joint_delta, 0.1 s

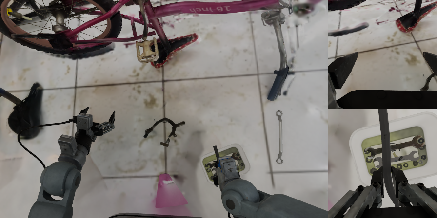R joints -44 28 -54 113 88 -18 46, 216 -229 88, 21 4 -98, 21 -98 0, 14. L joints 91 -76 -29 -116 -10 30 2, 429 215 247, 82 -12 -56, -15 -99 -1, 101. Camera 230 -118 1084, 23 12 -97, 3 -99 -12

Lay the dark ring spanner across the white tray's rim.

R495514497482493506499486
